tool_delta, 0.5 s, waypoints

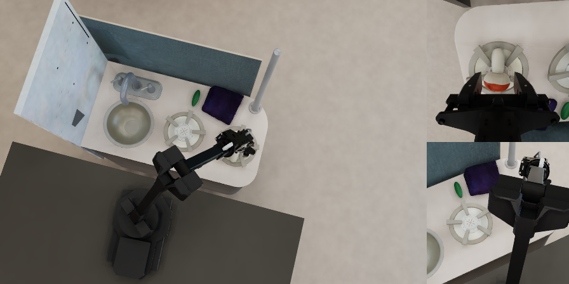R 79 1203 192, 0 100 1, -95 0 31, 45. Camera 1296, 1 98 18, 100 -1 0

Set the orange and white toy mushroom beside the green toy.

R500501500500501501501
